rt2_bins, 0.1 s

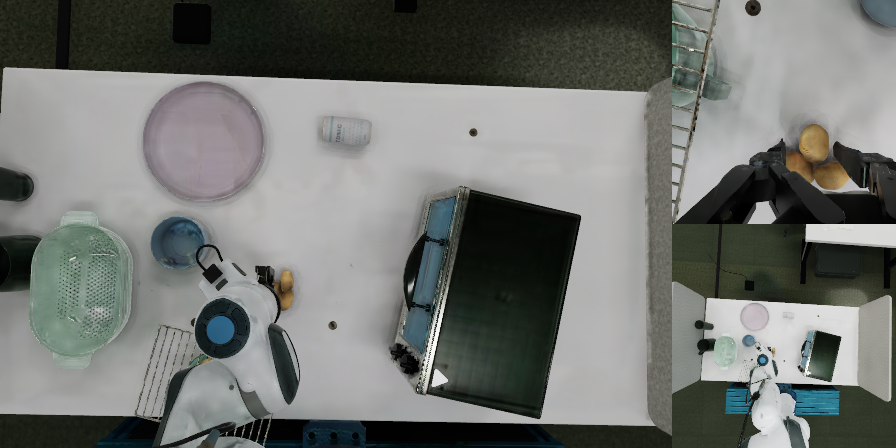R 386 144 31, 0 0 -100, 100 0 0, 53. Camera 504 28 935, 4 -2 -100, 2 -100 3

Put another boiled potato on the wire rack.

0 128 128 126 128 128 128 90
